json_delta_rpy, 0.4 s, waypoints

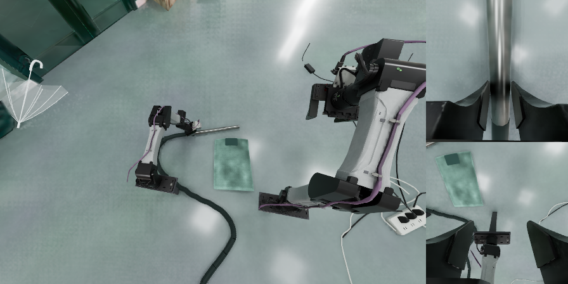R 276 -353 630, 44 2 -90, 0 -100 -2, 87. L 470 295 23, 21 -49 -84, -96 -28 -8, 34. Camera -91 -81 1105, 42 17 -89, 18 -98 -10

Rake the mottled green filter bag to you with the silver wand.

{"right": {"position": {"x": -0.1, "y": 0.0, "z": 0.2}}, "left": {"position": {"x": 2.6, "y": -5.6, "z": 3.8}, "rotation": {"roll": -1.0, "pitch": 0.1, "yaw": -0.3}, "grip": 0.00}}
